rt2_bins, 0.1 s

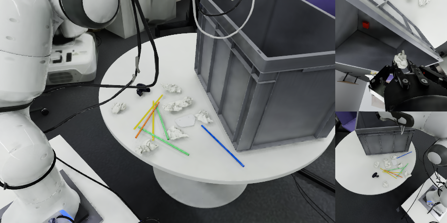R 833 -18 493, 54 -3 -84, 4 100 -1, 34. Camera 1 -480 773, 52 52 -68, 70 -71 -1

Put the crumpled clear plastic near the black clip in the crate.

0 134 123 120 128 129 128 238
